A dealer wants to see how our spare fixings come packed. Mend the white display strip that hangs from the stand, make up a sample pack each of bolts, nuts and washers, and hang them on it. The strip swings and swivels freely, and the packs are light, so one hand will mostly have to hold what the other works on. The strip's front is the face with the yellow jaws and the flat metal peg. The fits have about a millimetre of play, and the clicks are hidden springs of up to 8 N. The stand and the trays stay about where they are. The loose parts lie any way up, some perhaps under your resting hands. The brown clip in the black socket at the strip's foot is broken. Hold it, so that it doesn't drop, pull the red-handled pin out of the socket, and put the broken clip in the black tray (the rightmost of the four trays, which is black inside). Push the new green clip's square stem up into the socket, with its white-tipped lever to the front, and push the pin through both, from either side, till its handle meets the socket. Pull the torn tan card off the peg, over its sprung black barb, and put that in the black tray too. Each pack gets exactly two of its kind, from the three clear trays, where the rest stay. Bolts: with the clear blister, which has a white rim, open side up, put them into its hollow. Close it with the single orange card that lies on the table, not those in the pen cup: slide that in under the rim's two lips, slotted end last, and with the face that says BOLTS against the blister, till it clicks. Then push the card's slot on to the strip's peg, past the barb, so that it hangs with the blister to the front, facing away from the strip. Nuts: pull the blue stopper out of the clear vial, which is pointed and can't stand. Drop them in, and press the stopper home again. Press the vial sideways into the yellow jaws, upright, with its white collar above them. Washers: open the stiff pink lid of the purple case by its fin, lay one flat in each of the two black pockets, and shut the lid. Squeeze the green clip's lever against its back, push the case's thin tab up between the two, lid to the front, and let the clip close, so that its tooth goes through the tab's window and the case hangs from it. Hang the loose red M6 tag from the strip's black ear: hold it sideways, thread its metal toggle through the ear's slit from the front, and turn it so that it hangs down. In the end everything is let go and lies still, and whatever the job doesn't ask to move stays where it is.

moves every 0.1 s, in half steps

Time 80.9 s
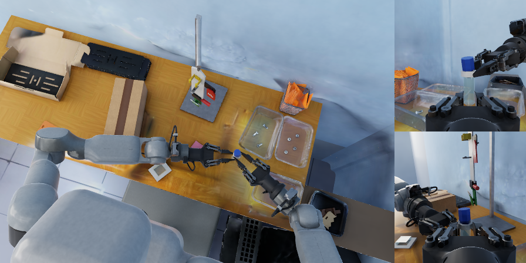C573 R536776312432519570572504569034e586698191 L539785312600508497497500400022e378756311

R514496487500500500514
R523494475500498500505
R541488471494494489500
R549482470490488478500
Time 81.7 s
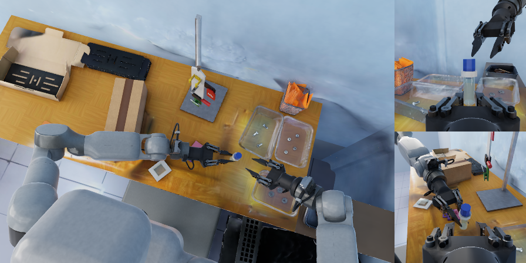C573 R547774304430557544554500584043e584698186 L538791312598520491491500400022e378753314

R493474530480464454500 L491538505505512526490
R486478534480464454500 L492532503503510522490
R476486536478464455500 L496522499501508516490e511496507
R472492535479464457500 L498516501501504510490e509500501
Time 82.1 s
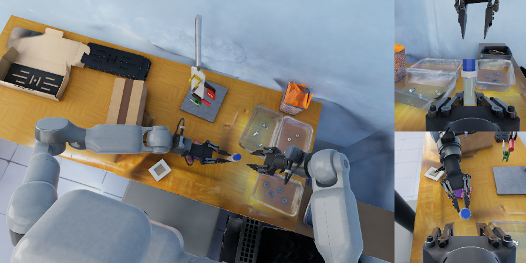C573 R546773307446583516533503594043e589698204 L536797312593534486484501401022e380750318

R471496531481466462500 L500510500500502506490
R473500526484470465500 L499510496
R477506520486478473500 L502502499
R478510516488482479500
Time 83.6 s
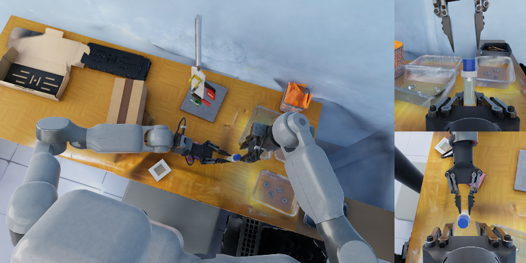C573 R540778312466594496514509599043e591693227 L536798312592536485484500401022e381750318

R502512493513506519500
R503516490519506523500
R502526489512506517500
R497530491506506511500
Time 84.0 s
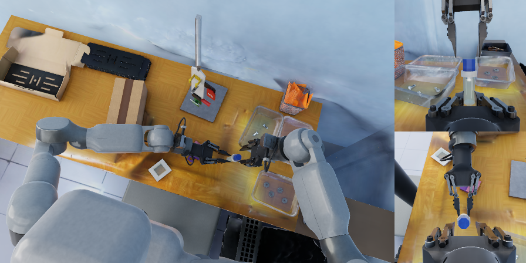C573 R539782311455589507516500599043e591696218 L536798312592536485484500401022e381750318

R490526497502502506500
R492522496
R494512500
R496508499
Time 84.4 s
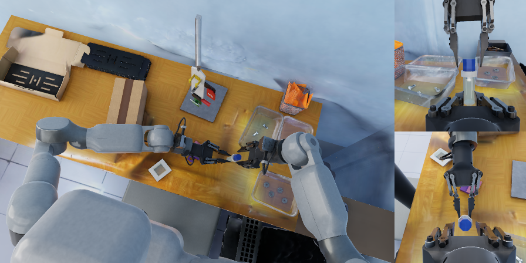C573 R538785311453588508517500599043e591697217 L536798312592536485484500401022e381750318

R498504501
hold
hold
hold
hold
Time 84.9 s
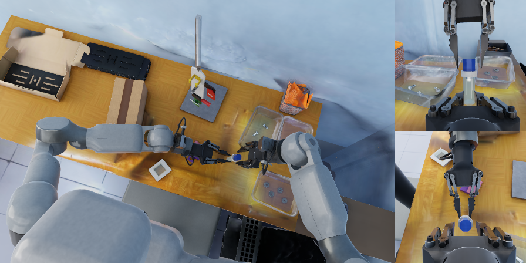C573 R537785311453588507517500599043e591697218 L536798312592536485484500401022e381750318

R500500500500500500460
R500500500500500500460
R500500500500500500468
R500500500500500500480
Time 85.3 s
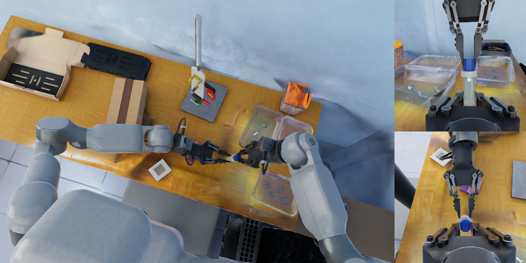C573 R537785311453588508517500599022e591697218 L536798312592536485484500401022e381750318

R500500500500500500480
R500500500500500500480
R502496499
R502492499501500502490
R504490501
R506488500503500503490
R504486501
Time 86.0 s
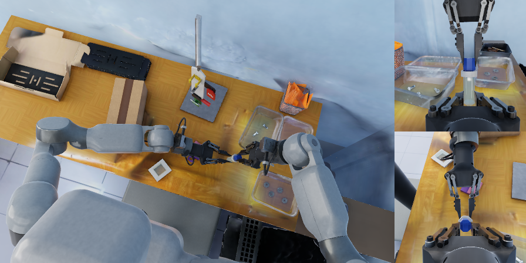C573 R538785311452587508516500599022e591697217 L536798312592536485483500401022e381750318

R505484502
R507480502 L498504501
R507478502 L498504501
R507478502
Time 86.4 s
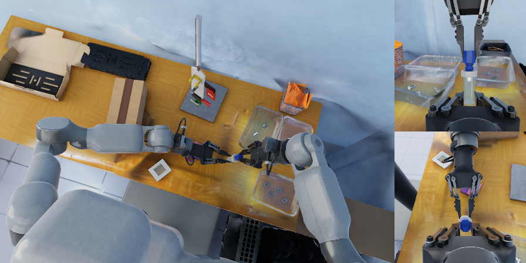C573 R539782310452587508516500599022e591697216 L536798312592536485484500401022e381750318

R509478501
R507484502
R505492502
R503498501
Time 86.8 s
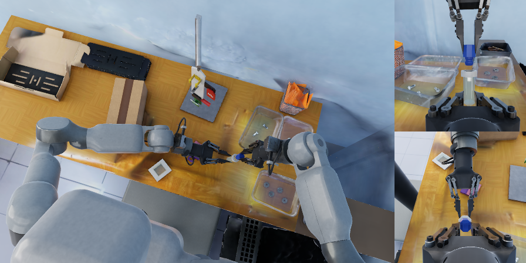C573 R539780310452587508516499599022e591696215 L536798312592536485484500401022e381750318

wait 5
R511498494498502494490
R519498489497500486490
R532496483495498474490
R539494478494498464490
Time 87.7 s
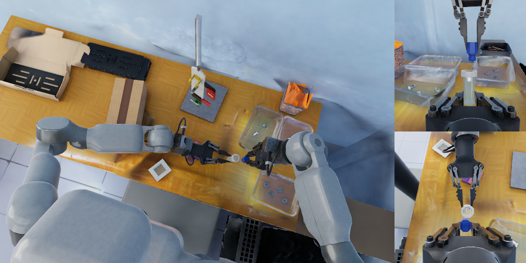C573 R546780307464593506517501598022e591696214 L536798312592536485484500401022e381750318

R536522481495498466490
R528552482496496470490
R514590485495496485490
R497610491
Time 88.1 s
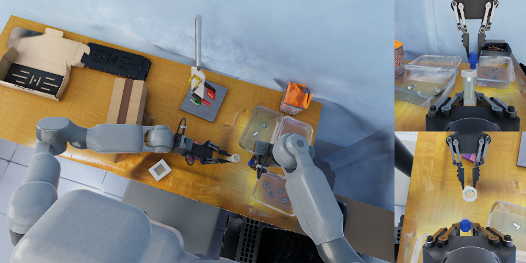C573 R551791306480598504516499599022e591696217 L536798312592536485484500401022e381750318

R498608488
R495596487
R495574491
R496560493
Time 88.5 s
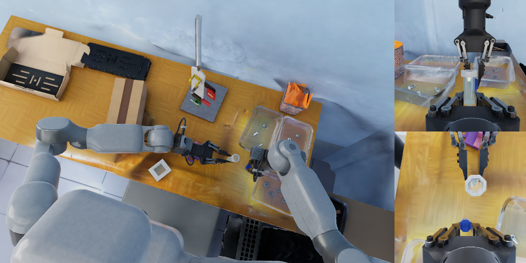C573 R551808305480598503516500599022e591698221 L536798312592536485484500401022e381750318

R496542495
R498532494
R497522497
R497514497e499494511
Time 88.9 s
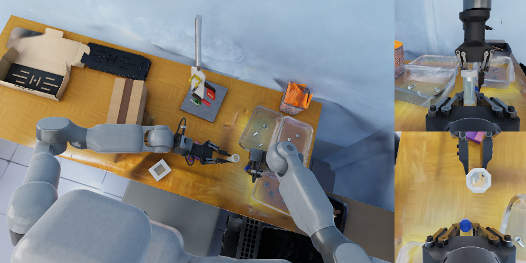C573 R551813305480598502516501599022e591699223 L536798312592536485484500401022e381750318

R497508497
hold
hold
hold
R498500501500500500516
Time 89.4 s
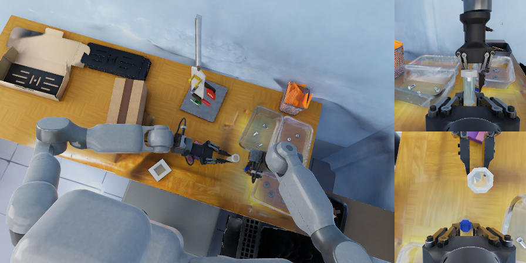C573 R551813304480598502516501599022e591698224 L536798312592536485484500401022e381750318

R498500501500500500516
R498482501500500500513
R500462500
R508432506501500497500
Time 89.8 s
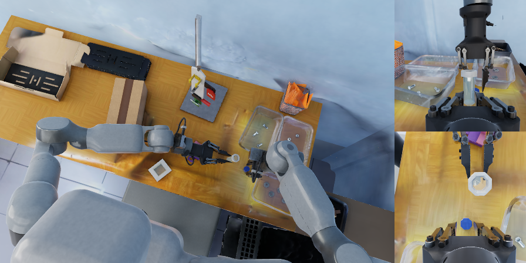C573 R551809304480598501516502599035e591697223 L536798312592536485484500401022e381750318

R518414511501502497500
R551404531502508493500
R581404546501512489500
R609430560501514485500
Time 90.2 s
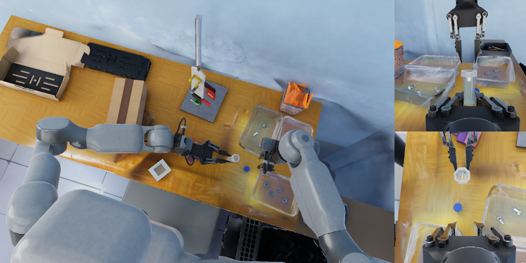C573 R562792309485599501521502598035e591694221 L536798312592536485484500401022e381750318

R620456566500516483500
R621500562499516484500
R618528559497516484500
R592558540495512487500e492490568
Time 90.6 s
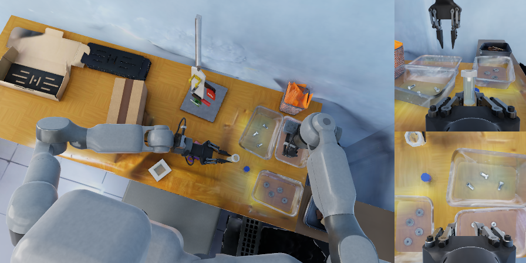C573 R586792321496600502532500595035e590692231 L536798312592536485484500401022e381750318

R570572531496508489500e490496563
R538568512496504493500
R516562505
R501550497
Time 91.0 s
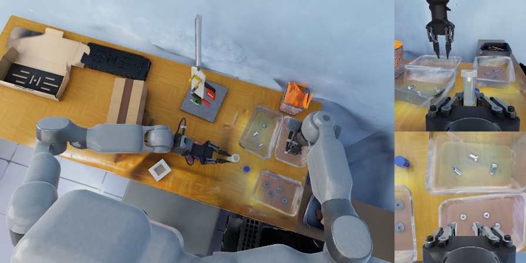C573 R593804324500600501535499594035e589693239 L536798312592536485484500401022e381750318

R499538496
R497524499
R497516497
R499508498
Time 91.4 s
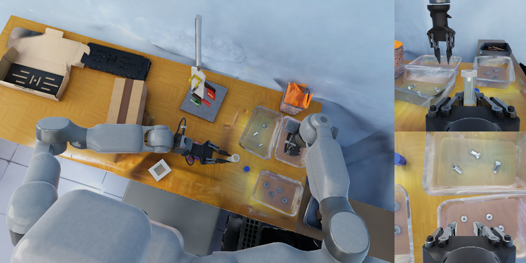C573 R593809324500600500535500594035e589695240 L536798312592536485484500401022e381750318

R499504498
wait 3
R497514499498500501491
R497526499498500501491
R497534499500500500494
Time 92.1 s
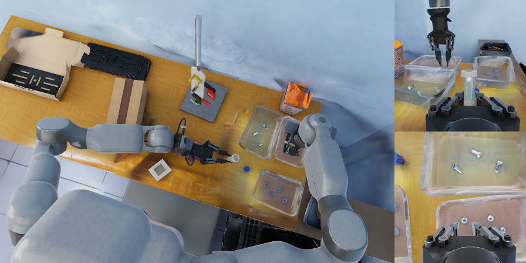C573 R593812324500600500535500594028e588696242 L536798312592536485484500401022e381750318

R499536496
R499530496
R499524498
R500514500
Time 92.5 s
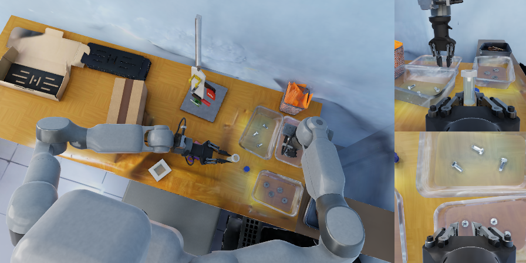C573 R593817324500600500535500594028e588697243 L536798312592536485484500401022e381750318

R499508498
hold
hold
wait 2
R500502500498500501473
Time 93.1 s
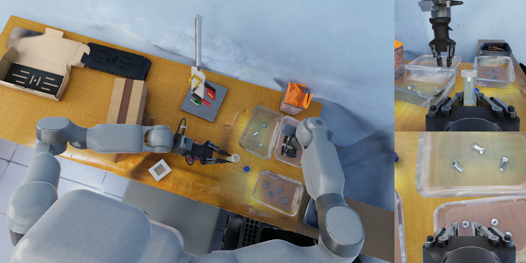C573 R593818324500600500535500594023e588698243 L536798312592536485484500401022e381750318

R500502500498500501473
R500500500500500500483
R500500500500500500490
R500500500500500500490
R500500500500500500490
R499482498
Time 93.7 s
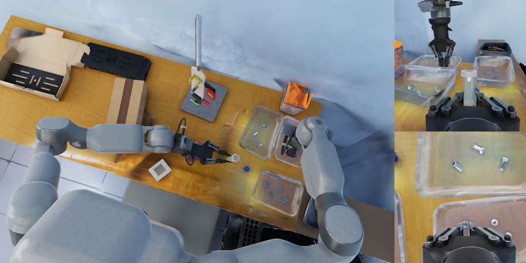C573 R592818324499600499535501594011e588697243 L536798312592536485484500401022e381750318

R499466498
R503436501
R503418503
R472408499504498505490
